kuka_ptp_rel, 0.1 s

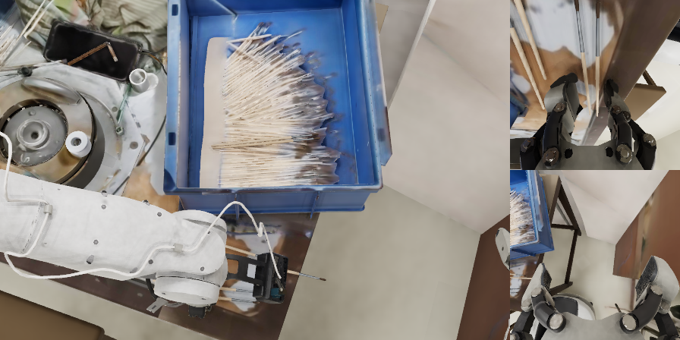R joints -68 -40 80 -134 -50 31 76, 455 -249 290, 79 11 -60, 14 -99 1, 120. L joints 3 -55 28 -106 21 0 -59, 305 148 14, 0 0 -100, -97 -22 0, 32. Camera 179 22 1008, 32 11 -94, 33 -95 0

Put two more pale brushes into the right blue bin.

L: PTP_REL {A1 0.01, A2 0.02, A3 -0.02, A4 0.27, A5 -0.04, A6 -0.75, A7 0.11}
L: GRIP(25.8)
